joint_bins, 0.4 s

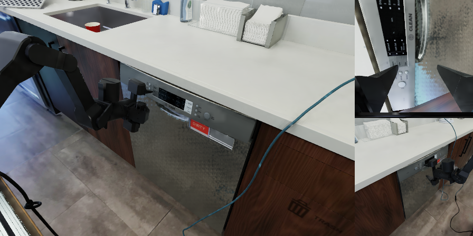R joints 12 150 68 63 11 95, 564 90 -130, 95 1 -31, -31 1 -95, 86. Camera 122 -410 332, 60 49 -63, 64 -77 1

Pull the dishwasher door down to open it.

118 118 123 123 119 125 255
